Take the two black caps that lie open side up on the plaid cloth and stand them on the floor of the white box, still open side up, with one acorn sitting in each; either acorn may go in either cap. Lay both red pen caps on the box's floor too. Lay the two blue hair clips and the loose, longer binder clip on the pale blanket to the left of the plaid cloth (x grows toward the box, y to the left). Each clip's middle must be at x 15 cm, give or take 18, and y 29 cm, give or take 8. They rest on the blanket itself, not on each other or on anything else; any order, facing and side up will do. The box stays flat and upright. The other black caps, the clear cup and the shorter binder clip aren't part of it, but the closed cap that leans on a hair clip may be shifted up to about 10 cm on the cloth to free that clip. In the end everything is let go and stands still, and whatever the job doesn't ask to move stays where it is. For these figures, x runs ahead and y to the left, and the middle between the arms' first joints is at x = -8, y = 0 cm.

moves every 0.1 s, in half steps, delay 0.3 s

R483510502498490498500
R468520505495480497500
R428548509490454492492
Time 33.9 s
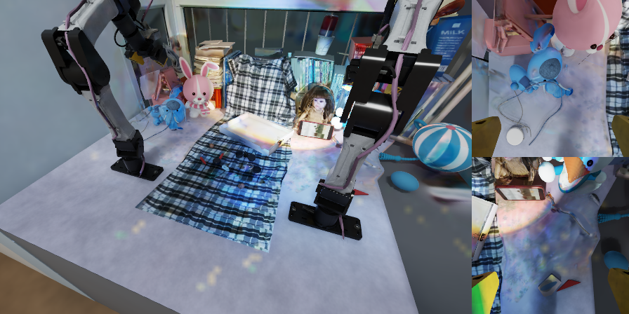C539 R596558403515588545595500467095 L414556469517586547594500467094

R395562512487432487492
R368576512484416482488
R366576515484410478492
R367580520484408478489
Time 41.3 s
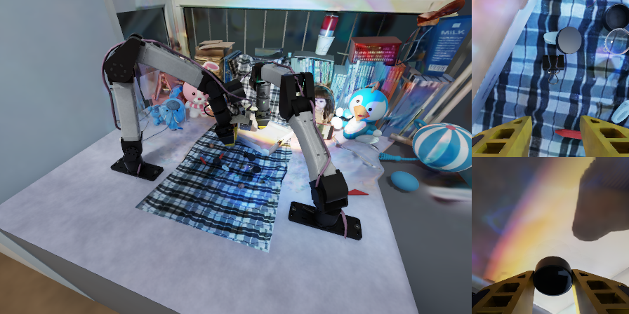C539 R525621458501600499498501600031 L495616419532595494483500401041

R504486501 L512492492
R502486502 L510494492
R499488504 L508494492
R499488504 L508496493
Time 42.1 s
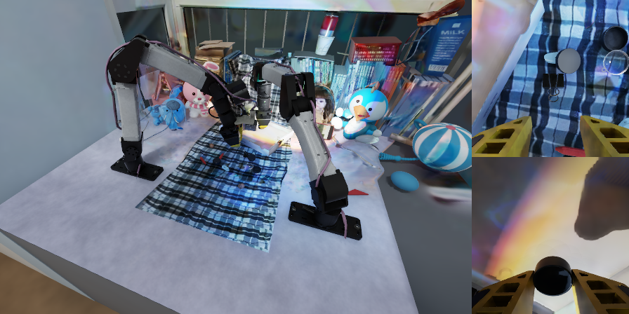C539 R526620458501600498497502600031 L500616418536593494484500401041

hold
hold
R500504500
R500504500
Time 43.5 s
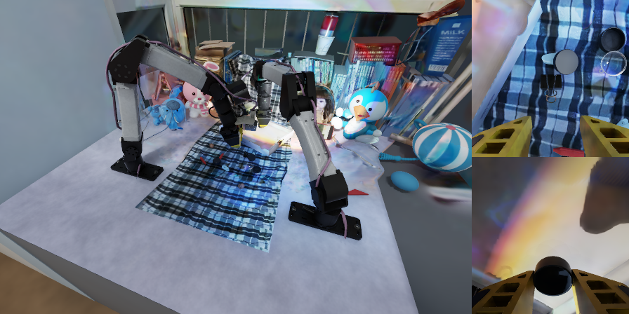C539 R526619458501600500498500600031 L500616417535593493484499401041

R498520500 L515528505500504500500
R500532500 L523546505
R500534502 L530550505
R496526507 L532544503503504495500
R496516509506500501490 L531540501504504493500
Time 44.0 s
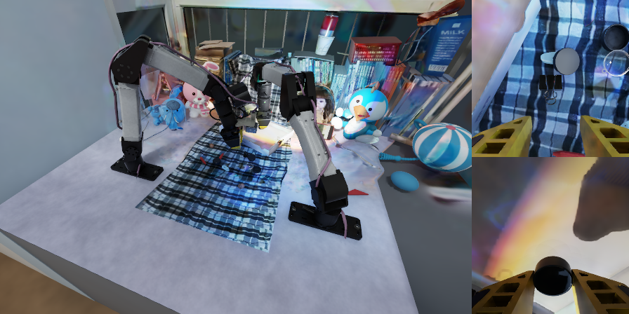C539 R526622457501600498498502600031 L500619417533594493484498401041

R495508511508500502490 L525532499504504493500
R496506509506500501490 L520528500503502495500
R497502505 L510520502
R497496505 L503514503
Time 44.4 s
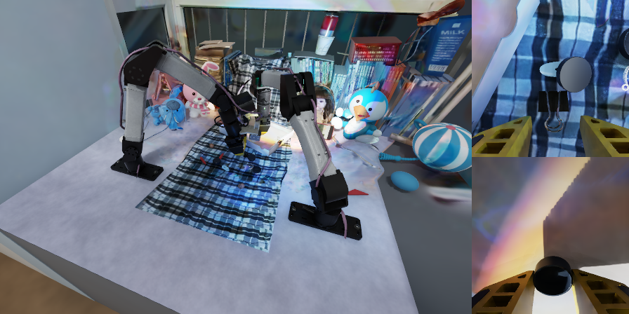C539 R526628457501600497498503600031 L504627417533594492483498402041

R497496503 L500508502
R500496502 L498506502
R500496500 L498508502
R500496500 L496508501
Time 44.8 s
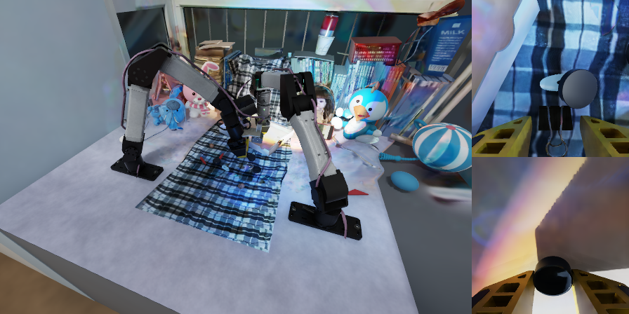C539 R526629458501600498498502600031 L506629417535593492482499402041

L496508501
L496506501
R500496500500500500514 L498502502500500500476
R500496500500500500514 L500500502500500500476
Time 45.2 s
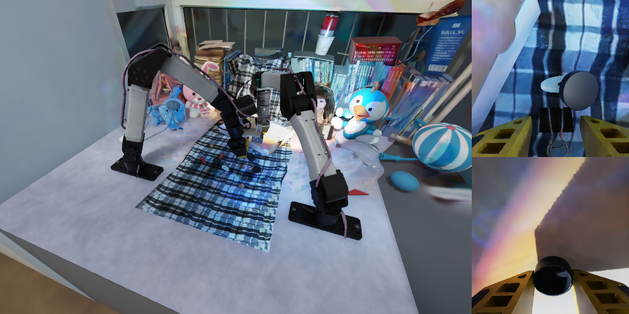C539 R526629458501600499498501600031 L506630417535593493482499402041

R500496500500500500511 L500500502500500500487
L500500502500500500491
L500500502500500500491
L500500502500500500491
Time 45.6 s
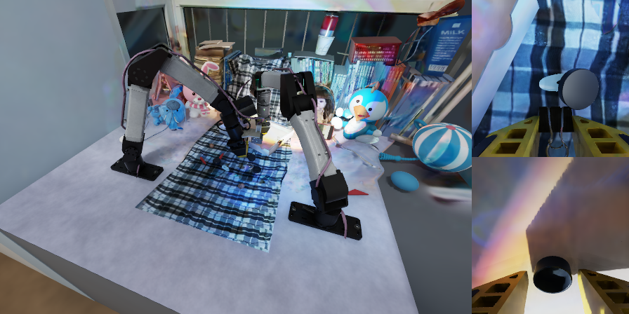C539 R526629458501600499498501600043 L506630417535593493482499402026

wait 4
L491480502
L485462503
R498478500 L465426511
R500456500 L451390518
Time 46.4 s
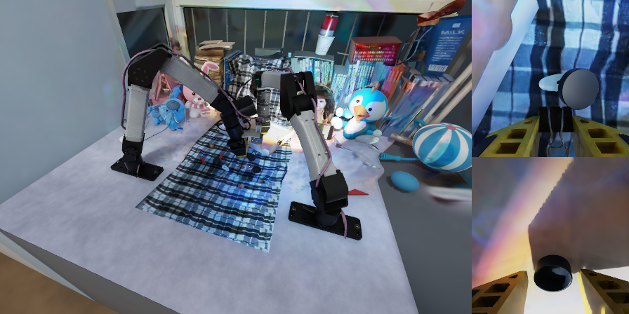C539 R526628458501600499498501600043 L506630417535593493482499402026

R495426478 L427378543501490496490
R490416451 L407386559501480494490
R499436422492524498500 L377426575498458498490
R503456411492548498500 L351466582496442501490
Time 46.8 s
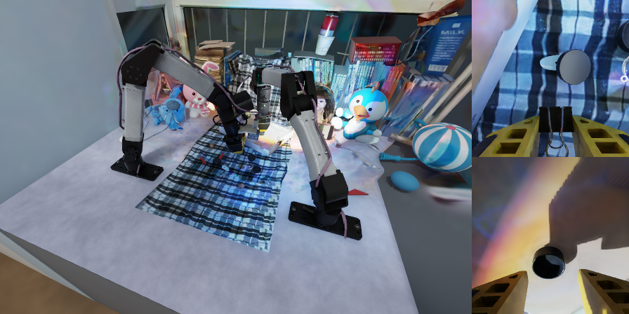C539 R526623459500600502498498600043 L501623419533594493482499402026

R512486408492578498500 L342488586495430503490
R516506426498600500500 L347490591498424502490
R516518436502614500500 L356484595500422498490
R513518443504620501500 L358486596503420497490
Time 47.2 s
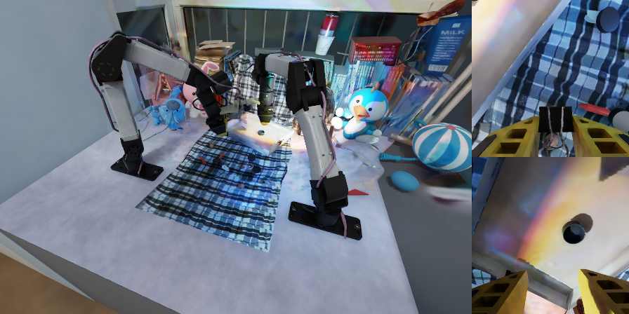C539 R527610448501600500510500599043 L482613432536593501504500400026

R501516451506624501500 L373506582500438498490
R490514455506626501500 L391524568500458498490
R473516457504626501500 L428530546500480498490
R459516456504628501500 L461526530503494495490
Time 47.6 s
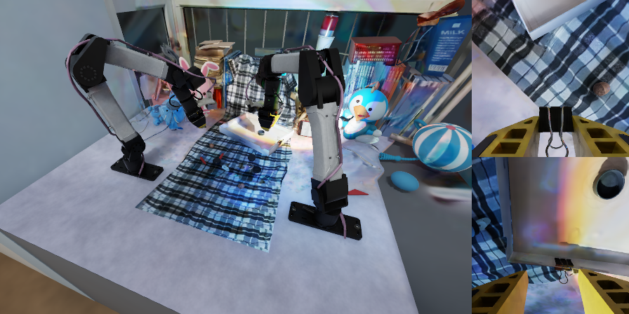C539 R532609434502600497558501581043 L457613448532594515543499410026

R444516459502628500500 L492510517506504493490
R437516461502630500500 L504500509504504493490
R436518465502630500500 L507494508504504493490
R440522464502632500500 L505492505503502495490
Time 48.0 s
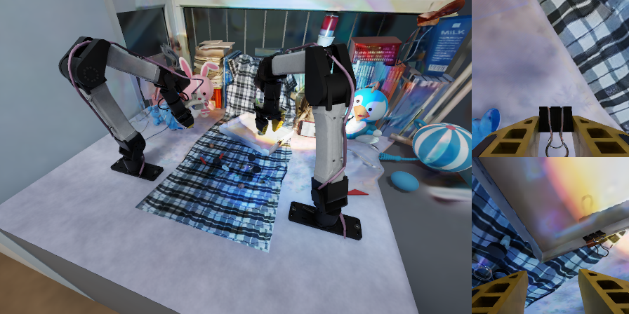C539 R529609426501600499594499535043 L443618455527594518557500418026

R446538455500606500500 L503494503
R448550448500580500500 L503494503
R462556451502550498500 L502494500
R473554463504532499500 L502494500
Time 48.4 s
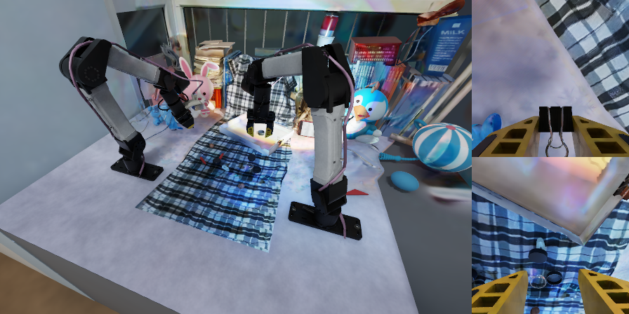C539 R519610418501600499598499478043 L444619455529594519555500417026

R485538486506520501500 L502494500
R491524502506512501500 L502496502
R494516509506506501500 L500496502
R497514505 L500496502
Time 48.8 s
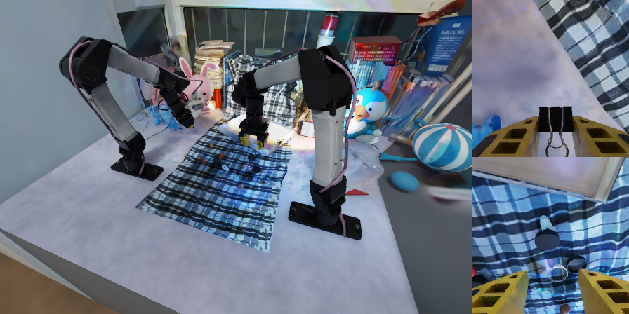C539 R514616409501600497589498455043 L444619455530594519555499417026

R498514502 L500496500
R500516500
R500514500
R500510500
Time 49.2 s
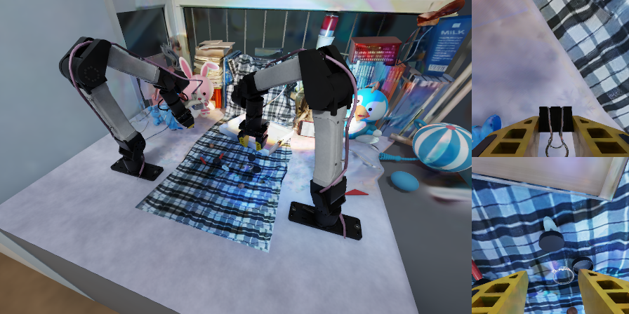C539 R513616409499600499588500452043 L444618456530593519555499417026

R500506502
R502506500
R504506501
R504504499
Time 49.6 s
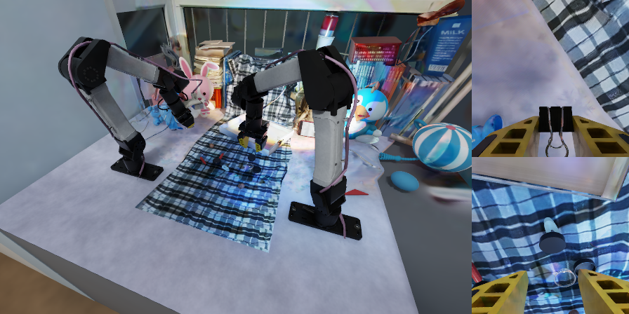C539 R513618409499600500587501451043 L444618456530593520555500417026

R504504499
R502504498
R502504498
hold
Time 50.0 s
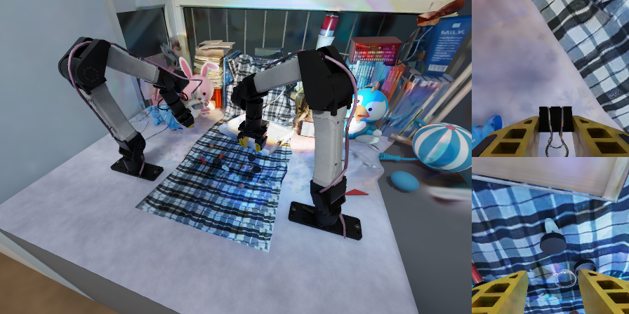C539 R513618409499600500587501451043 L444618456530593520555500417026

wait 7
R504520501498504500500 L500518500
R507538504498508500500 L500536502
R505552505500508500500 L500552502
R501558513502508500500 L503558505
R495546515505506503500 L504550509
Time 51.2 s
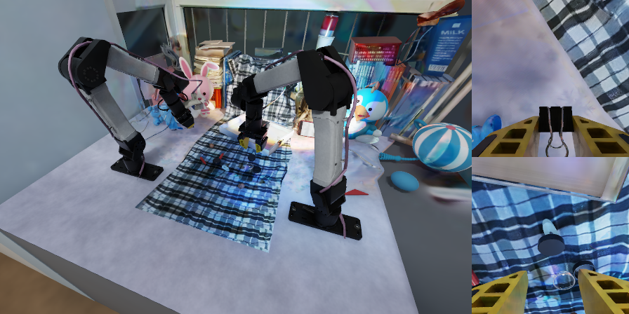C539 R513619409501600499587499451043 L444619455530593520555500417026

R494536519507504506500 L508540512
R494518519507504506500 L507522514
R494508517505504503500 L508512512
R497504512 L504506509
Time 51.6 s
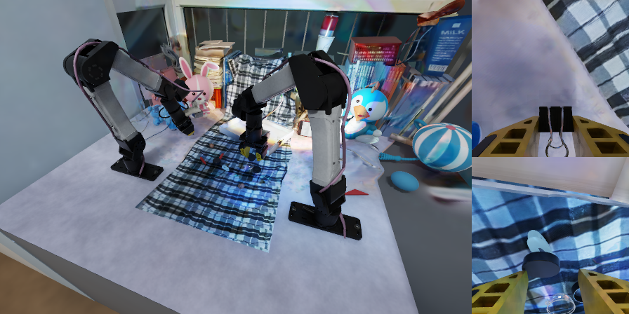C539 R514628407503600497587496450043 L443628454529594518555499417026

R500502510 L503506507
R500498510 L501508504
R500498510 L502508502
R498498508 L500506500
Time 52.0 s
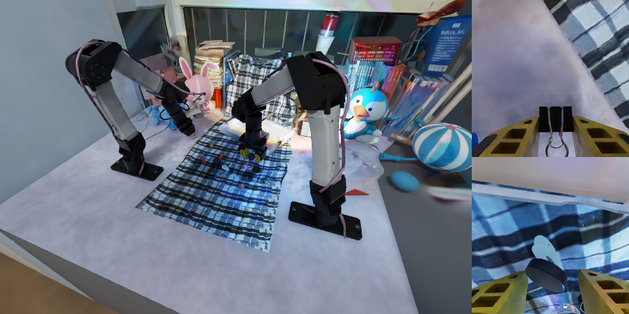C539 R514630408502600498586498450043 L444629455531593520555500417026

R498498508
R501498506
R501498506
R499498504502500502478 L500500502500500500514
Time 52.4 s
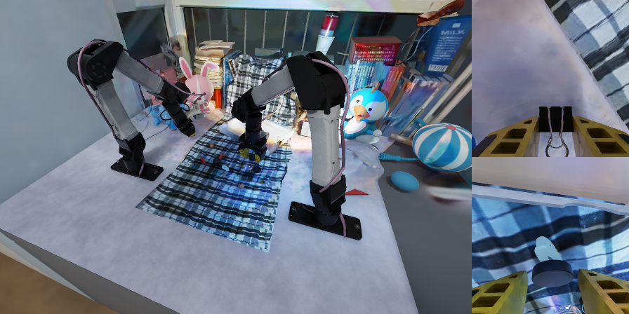C539 R513630409501600499586498449043 L444630455530593520555500417026

R499498504502500502478 L500500502500500500514
R498498502500500500487 L500500500500500500511
R498498500500500500491
R498498500500498500491
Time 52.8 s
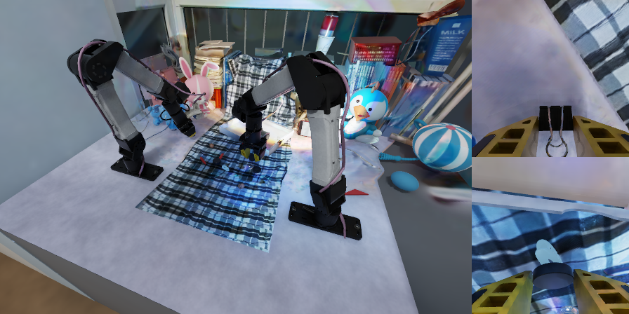C539 R514630409501600499586499449033 L444630455530593520555500417033

R498498500500500500491
R498476500 L500480500
R498456500 L500462500
R487416501 L502424502
R476384499 L503390505
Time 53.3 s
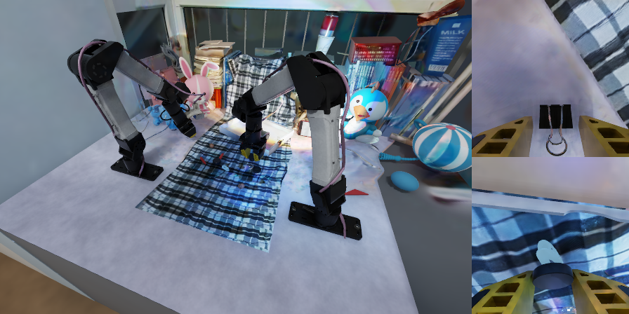C539 R513630410501600499586499448031 L444630455530593520555500417039

R472394496500476500490 L498396498498494502500
R476424487498454500490 L490422481490488510500
R487464475493424494490 L479462458470468524493
R491482475493402492490 L471482444459448538493
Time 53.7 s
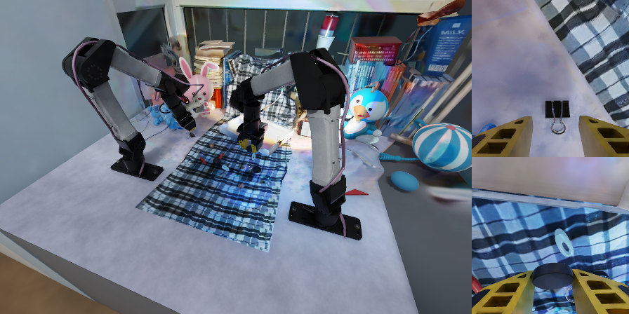C539 R510619414499600501586501448031 L445619457531592521555501417039

R487492485495390495490 L471490444456440541493
R482502488497384497490 L465496445456436543500
R473526492497404497490 L461498454466446535500
R462544496498426498490 L465496462473458529500
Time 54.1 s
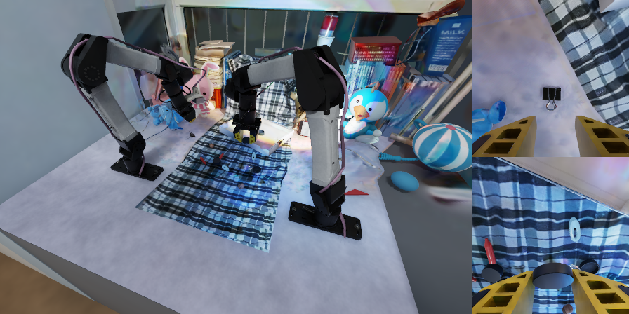C539 R507612413499600501597501478031 L445611454521597515565498424032

R461560500498454500490 L474494472484472519500
R465568502502472502490 L482492480491484514500
R477564503503484503490 L488492487496490509500
R486560499502490502490 L492492492496494507500
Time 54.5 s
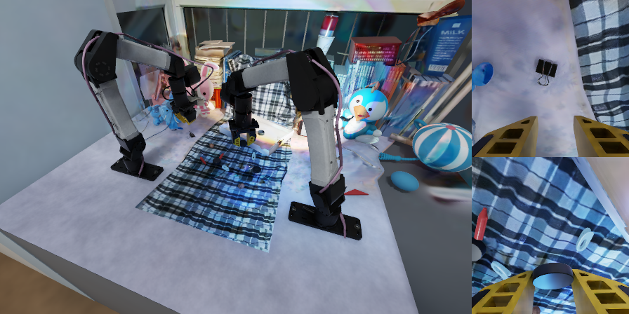C539 R504616413502600499598499519031 L442612449505600502581497442030

R488550497502492502490 L493492494499496506500
R490542498502494502490 L495492495499496506500
R493528496502494502490 L495496495
R493518494500494502490 L497498495
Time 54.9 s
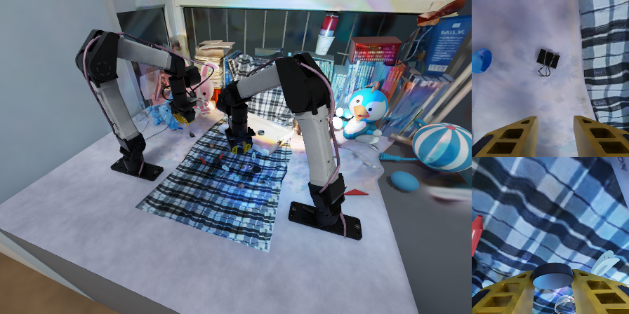C539 R501625413502600499597499526031 L441611448502600500584498445030

R493512494500494502490 L497500497
R496510491498494500490
R496510491498494500490
R498510489498494500490
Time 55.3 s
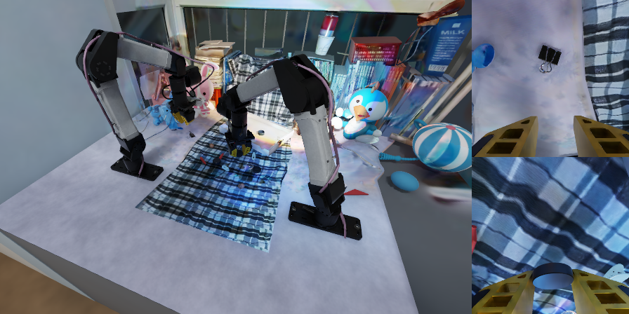C539 R501628414501600500597499526031 L441611447500600499585500447030

R498510489
R498508491
R497502497
hold
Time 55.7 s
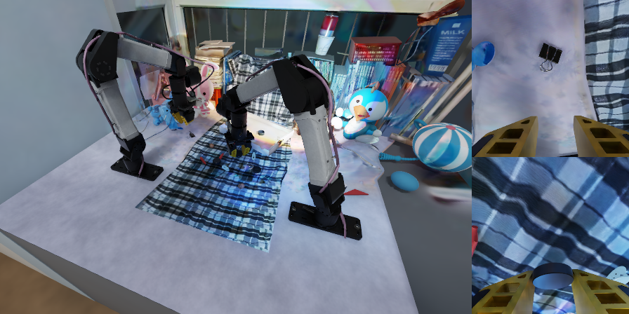C539 R501629414501600500596499528031 L441611447499600499585500447030

R500500500500500500514
R500498500500500500514
R500498500500500500511
hold
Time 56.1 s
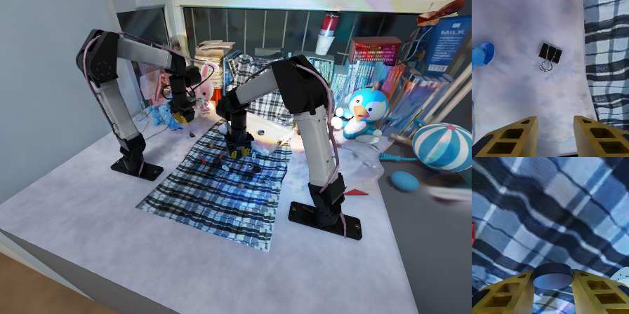C539 R500630413501600500596499529032 L441611447499600499585500447030

hold
hold
R500476500 L518500494500498498500
R500454500 L534500485503496497500
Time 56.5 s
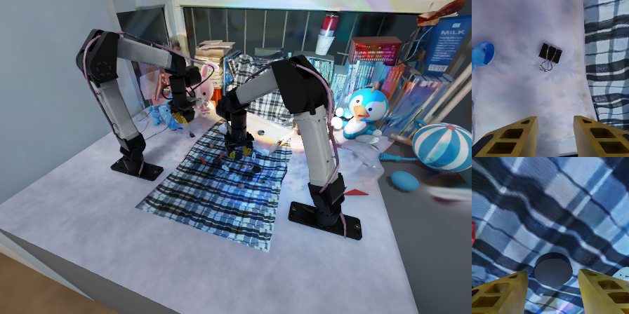C539 R500630413501600500596499529043 L441611447499600499585500447030

R518418494 L574500463507486495500
R533388489 L606500448510478494500
R587386468502494502500 L631500435511468494500
R627388454503486505500 L639500435514460493500
R667414441502478502500 L641500437516452493500
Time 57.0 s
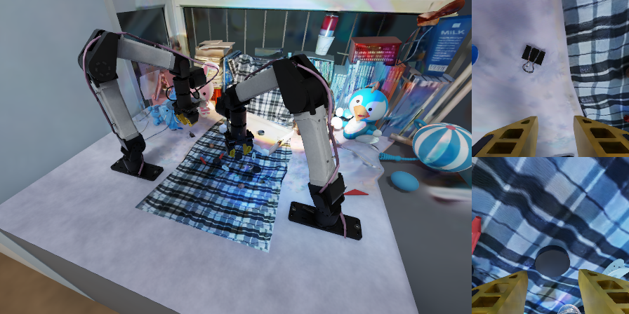C539 R501626412502600498596498530043 L448611443500600501584500446030

R679440433498470500500 L639500439516450491500
R673458430498464500500 L638500440516448493500
R669464431500458500500 L636500440518448494500
R667464431502456500500 L634502440517450496500
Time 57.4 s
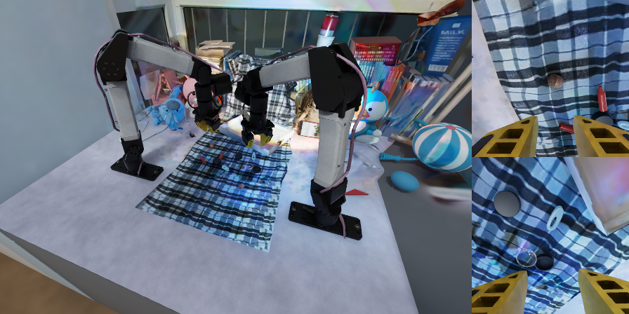C539 R520611406501600500594499534043 L472611429502600506588501453030

R667462429502452500500 L626506440517450498500
R652468433500452500500 L600526455514460501500
R635472436498452500500 L576542470511468505500
R596480446496456499500 L537548490508478508500
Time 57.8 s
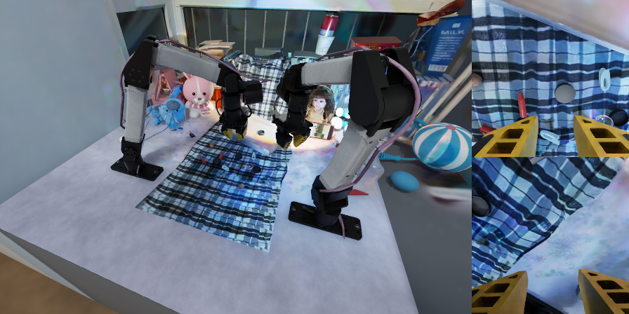C539 R549606397500600500589499545043 L499611416507599514595498469030

R565486455496462499500 L518542500507484508500
R529490470498470500500 L500524508505488507500
R511494480498480502500 L495508511505492505500
R502494484500488500500 L491504512503494505500
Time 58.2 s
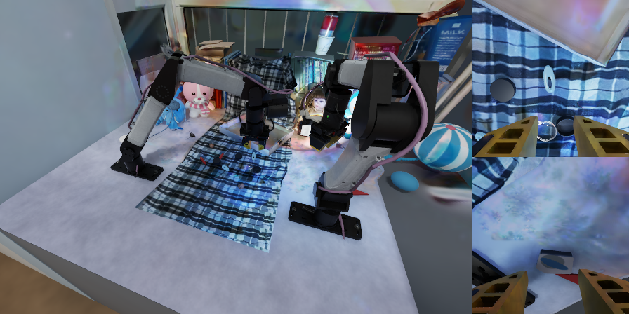C539 R571602389501600501582499557043 L514617409506598518598497480030

R501494486 L487506512503496505500
R501494486 L487506512503496507500
R501494486 L488506510503496507500
R501496488 L488506508503498505500
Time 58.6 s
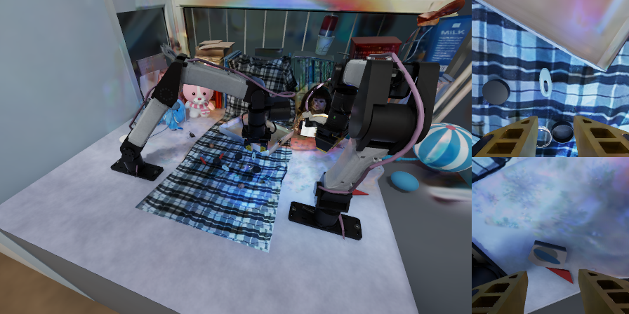C539 R573602388501600500575500566043 L516618409506598518599497483030

R500498492 L492506507
L495504505
L495504503
L495506503
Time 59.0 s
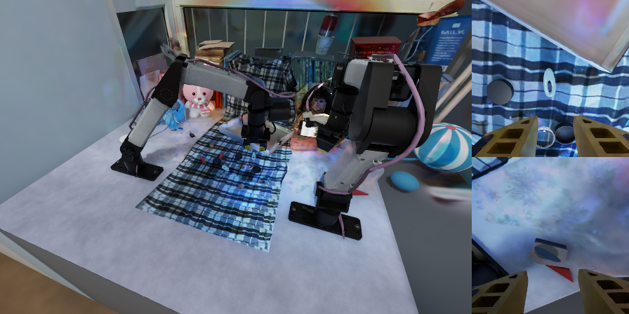C539 R573601387501600500575499566043 L515618409504598519599499484030

L496504501
hold
hold
L504498501
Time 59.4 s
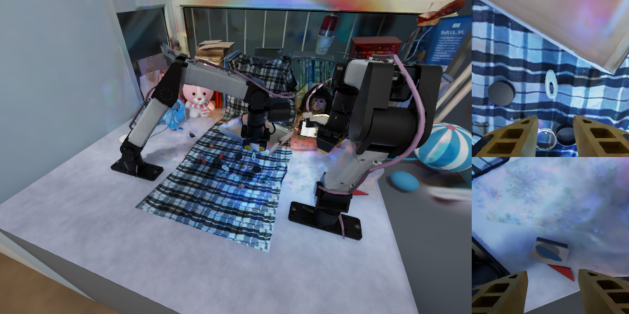C539 R573601386501600500575500566043 L514619409503598520599500484030

L504498501
L504498501
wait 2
L502514509500496500500
L503532515500492500500
L502550517500492500500
L500566516500494502500
L504562511
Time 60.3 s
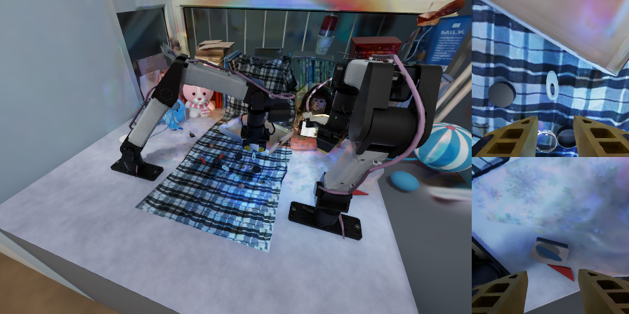C539 R573601386501600500575500566043 L514619410504598520599500485030

L507550508
L509530504
L506516501
L504510499
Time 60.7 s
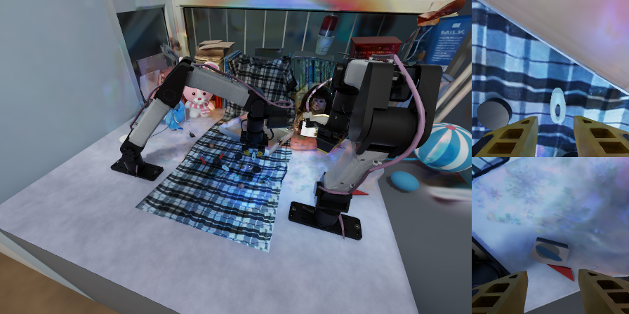C539 R573601386501600500575500566043 L513627413502598520599501488030

L500510498
L498510500
L496510499
L496510499
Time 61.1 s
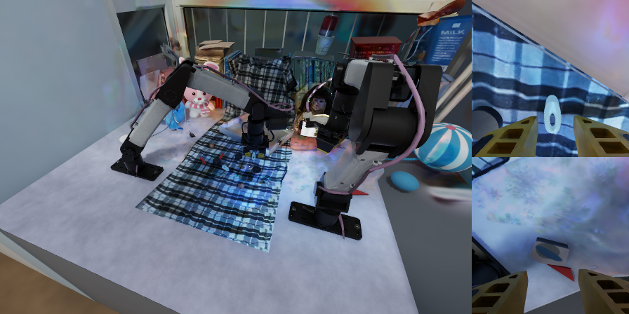C539 R573601386501600500575500566043 L515629413503598520599499488030

L496508499
L498504498
hold
L500500498500502500477
L500498498500502500477
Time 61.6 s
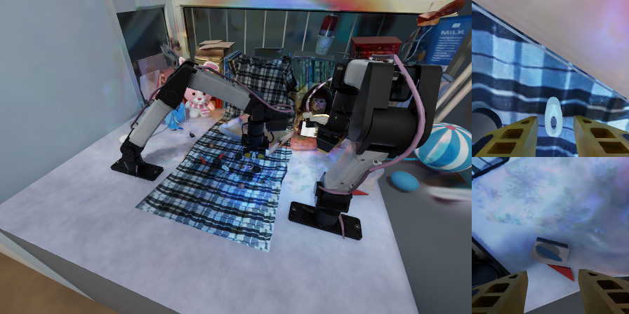C539 R573601386501600500575500566043 L514630413502598520599500488030

L500498498500500500489
hold
hold
hold
